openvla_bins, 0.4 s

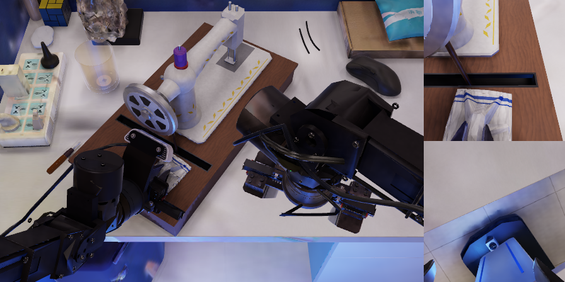R 126 88 634, 11 39 92, 91 33 -25, 79. L -85 54 775, 44 -32 84, 85 45 -27, 14. Camera 745, -1 -57 -82

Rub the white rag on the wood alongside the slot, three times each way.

128 128 128 128 128 128 230 154 141 117 129 127 128 0
